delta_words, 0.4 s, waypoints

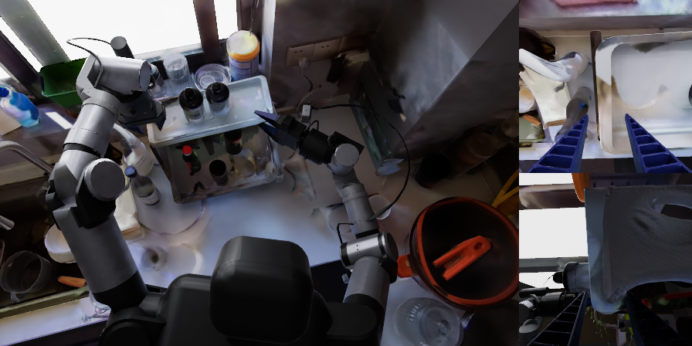R 10 924 552, -82 0 57, 0 100 0, 49. L -300 914 501, -2 99 10, 97 0 24, 49. Camera 1215, 1 93 37, 100 -2 0

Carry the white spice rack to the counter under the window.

R right 8 near 7 tipaway 0 open 9 L up 8 near 2 tipaway 0 open 1
